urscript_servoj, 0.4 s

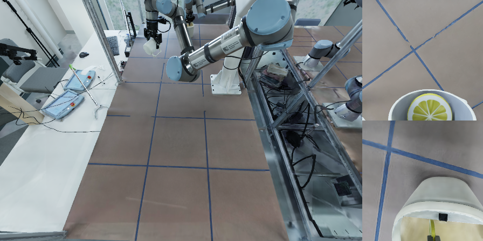R joints 74 -112 103 -79 115 -91, 334 -874 142, -7 -34 -94, 96 24 -16, 4. L joints -52 -162 -86 -53 -116 79, 604 70 411, 9 12 -99, -81 59 0, 81. Camera 378 1118 1024, 2 -56 -83, -100 -3 0
servoj([1.2965, -1.9535, 1.8035, -1.3770, 1.9996, -1.5942]) # right
rq_move(242) # right
servoj([-0.9140, -2.8230, -1.4960, -0.9273, -2.0283, 1.3731]) # left
rq_move(19) # left

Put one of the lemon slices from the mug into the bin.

servoj([1.2786, -1.9379, 1.7305, -1.3190, 2.0194, -1.5851]) # right
rq_move(254) # right
rq_move(61) # left
